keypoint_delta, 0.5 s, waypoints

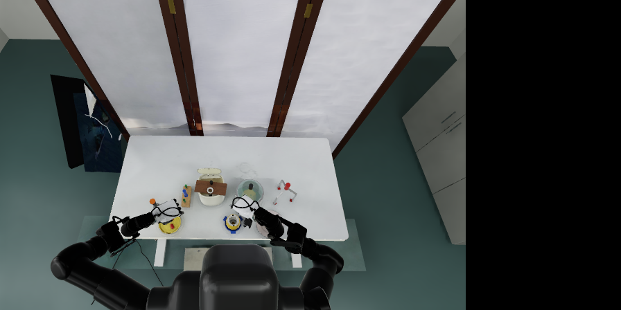R 41 1121 317, -41 87 -28, -57 0 82, 86, tips -54 104 182, -49 204 190, -58 128 143, -77 133 132, -96 140 122. L -252 1190 326, 9 99 -11, 83 -1 56, 29, tips 38 113 198, 41 178 210, 43 126 150, 64 130 145, 85 133 139. Camera 1269, 1 87 49, 100 -1 0

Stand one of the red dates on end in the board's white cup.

R500500500503500496497500504t500501500 L465529491518497485507495473t500501500i500499500
